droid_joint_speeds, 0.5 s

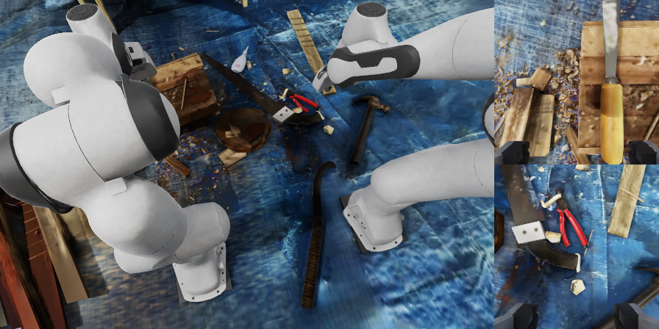R joints 4 -18 2 -156 -1 139 36, 392 -273 235, 3 -1 -100, 26 -97 2, 57. L joints 5 -1 5 -131 0 134 44, 516 398 269, 6 1 -100, 19 -98 0, 75. Camera -132 171 970, 39 -9 -92, -25 -97 0

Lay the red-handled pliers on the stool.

[0.05, 0.83, 0.06, 0.52, -0.04, 0.30, -0.38, 0.40, 0.11, -0.16, 0.12, -0.08, 0.04, -0.09, 0.19, 0.00]
